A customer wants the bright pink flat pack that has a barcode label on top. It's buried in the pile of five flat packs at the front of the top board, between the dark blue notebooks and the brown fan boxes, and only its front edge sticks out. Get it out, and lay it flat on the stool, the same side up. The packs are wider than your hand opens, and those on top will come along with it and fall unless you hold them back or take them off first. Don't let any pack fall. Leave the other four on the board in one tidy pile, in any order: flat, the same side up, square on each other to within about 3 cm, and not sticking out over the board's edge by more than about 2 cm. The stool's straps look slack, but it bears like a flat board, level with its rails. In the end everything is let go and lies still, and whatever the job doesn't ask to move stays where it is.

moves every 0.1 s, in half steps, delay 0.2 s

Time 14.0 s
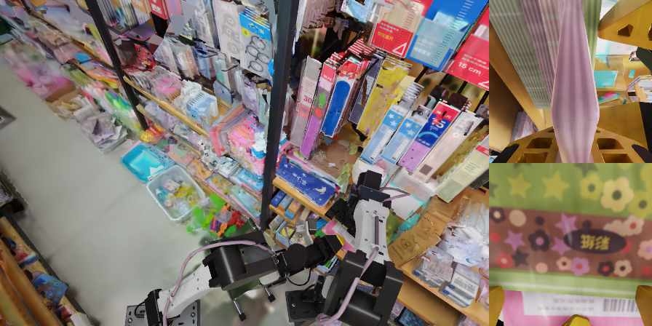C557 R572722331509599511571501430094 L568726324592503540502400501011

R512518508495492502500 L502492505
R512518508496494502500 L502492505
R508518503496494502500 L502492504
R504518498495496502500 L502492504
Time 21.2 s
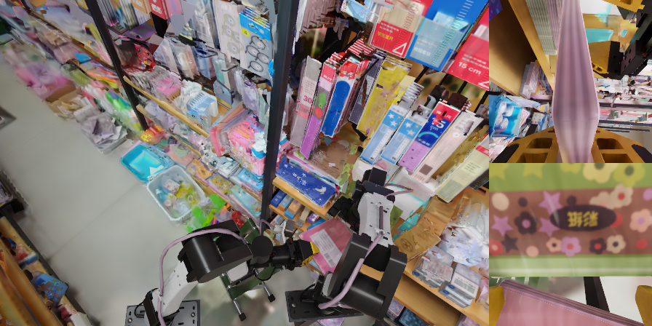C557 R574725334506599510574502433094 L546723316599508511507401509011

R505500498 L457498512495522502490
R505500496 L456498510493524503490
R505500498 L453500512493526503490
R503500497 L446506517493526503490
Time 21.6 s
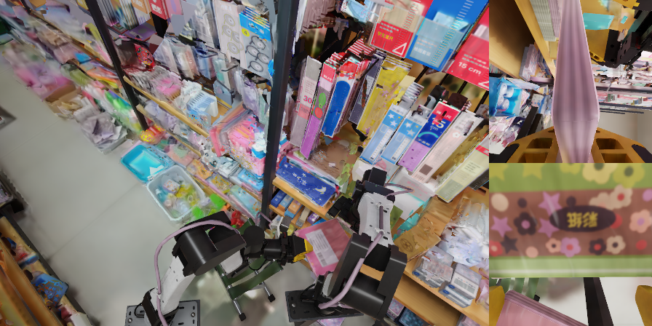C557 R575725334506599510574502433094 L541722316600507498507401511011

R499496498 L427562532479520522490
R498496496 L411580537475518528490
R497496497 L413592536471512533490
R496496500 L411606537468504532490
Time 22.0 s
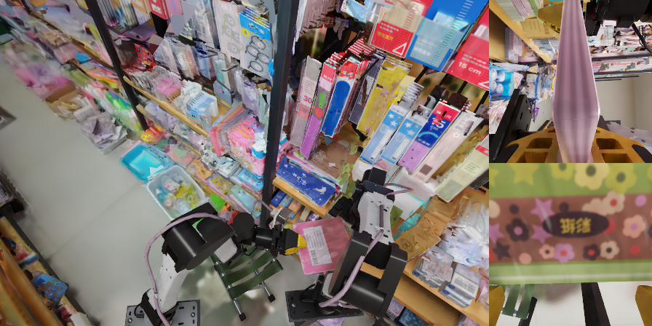C557 R576725334508599508573499432094 L535713317598499478499400500011

R496496502 L410614539466496532490
R496496502 L407626536463494536490
R497496503 L424622525461494535490
R492486497 L425622518463492529490
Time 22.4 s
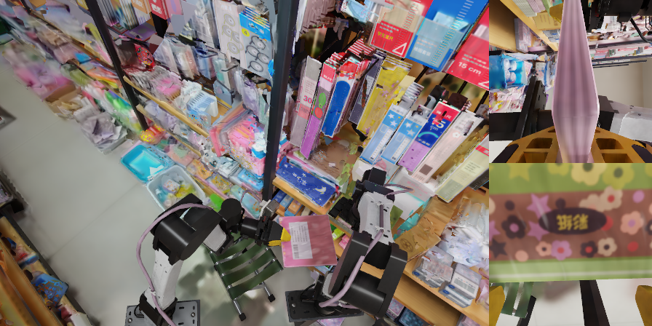C557 R576725333508599507573499432094 L524716323596503471502400495011

R487476490 L422628517465490529490
R486468489 L413644521461486530490
R491476500 L431628513462486528490
R495482509507498501500 L448606501464488522490
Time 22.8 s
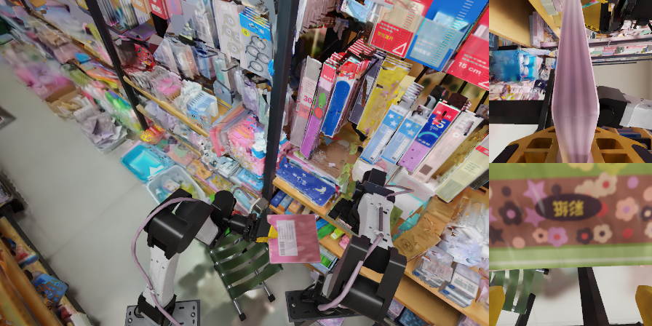C557 R574724331508600506573498432094 L516723327595508470507400495011

R492468508 L443612499462486523490
R490450502 L428636501456484528490
R494452511508498499500 L434630498453482527490
R496448517512500497500 L433622497462482523490
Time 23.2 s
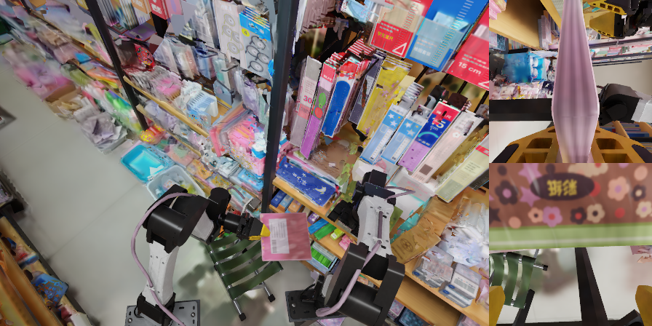C557 R573721328507600504574498432094 L511729330595510471508401492011

R492448512508500499500 L429626492459484522490
R491442510509500500500 L417642490458482523490
R496456517511500500500 L429622483461484521490
R496462517511502500500 L437610475464486518490
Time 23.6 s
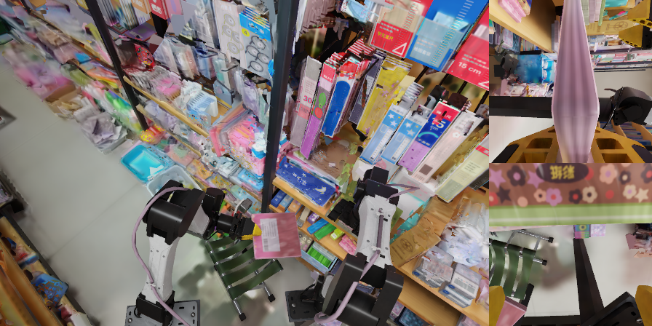C557 R572715326507600504574498433094 L504738335596513475511401494011

R496472515508502499500 L434614474464486518490
R496476517508502499500 L422634471459484520490
R499482518509502500500 L429618463458484518490
R500484515509502500500 L438604459463486516490
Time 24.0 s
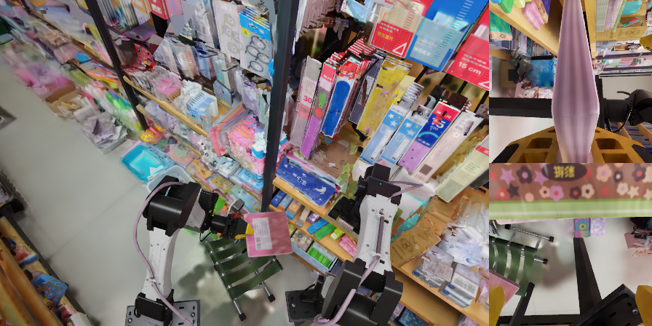C557 R571711326507600505574498433094 L498747338597515479514401493011

R500484515506502499500 L435608456460488518490
R500484515506502499500 L423626455455486517490
R499488512506502499500 L420626452460484518490
R499494507 L418624448465486515490
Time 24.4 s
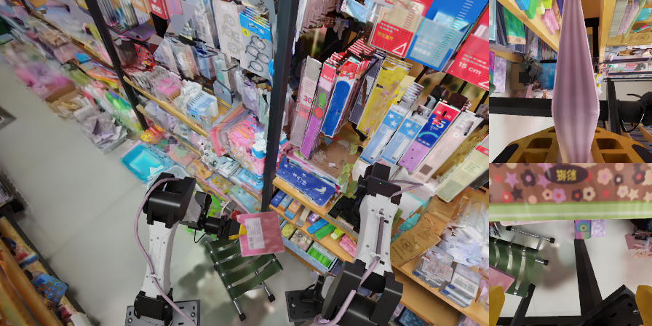C557 R571710327508599506574498433094 L492755341597516482515401493011

R498496505 L419620444462490517490
R500498504 L423614440463492514490
L433616431466494513490
L445612424463496510490
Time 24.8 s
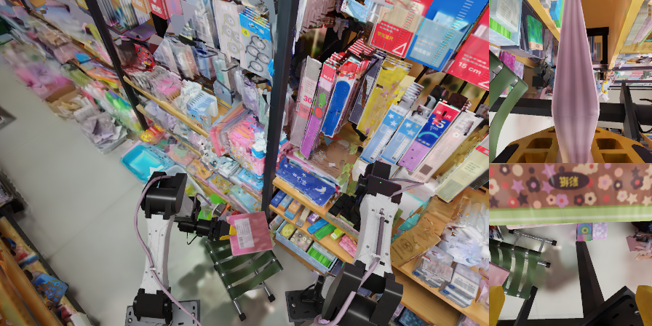C557 R571709328508599508574499432094 L483767346597519488518402493011

L452608416456496510490
L456596410451496508490
L466586408447496508490
L475578408446496506490
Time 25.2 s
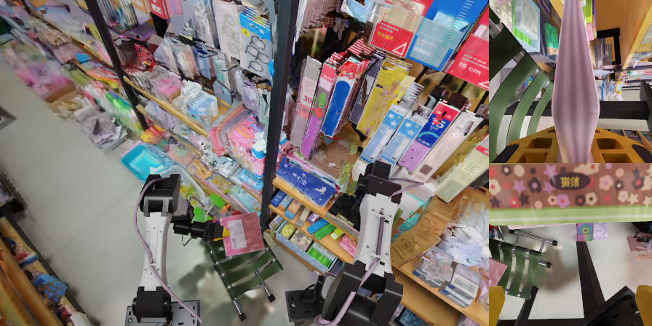C557 R571709328508599508574499432094 L477777348597521490520403485011

L482572403441496506490
L483566401439494505490
L485564400437494506490
L485562400437494506490
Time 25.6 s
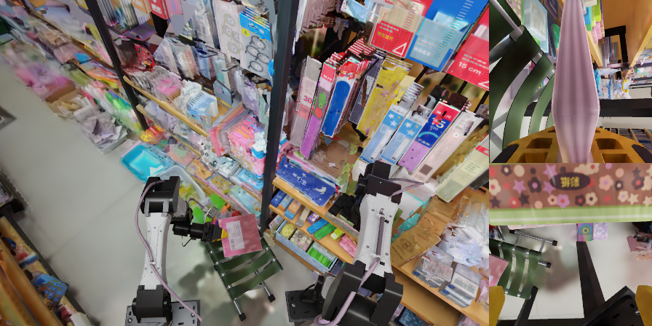C557 R571709328508599508574499432094 L475783349597522491520404481011

L483562401437494506490
L483562401435494507490
L485558400437494506490
L484552398437494506490
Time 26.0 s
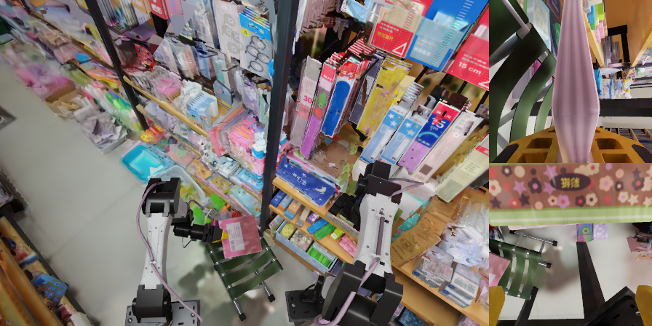C557 R571709328508599508574499432094 L475786349597522490520404481011

L484548398435494507490
L485546400437494506490
L485548400437494506490
L484548398435494507490
L487542405440494507490
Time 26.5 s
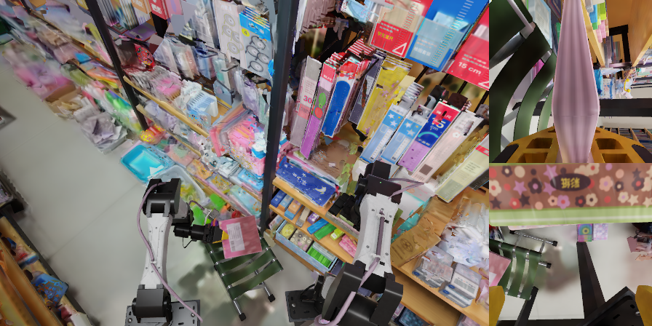C557 R571709328508599508574500432094 L475787349597522490520404481011

L490530423451496504490
L497516449468498501490
L500508474485498500490
L500502489494498501490
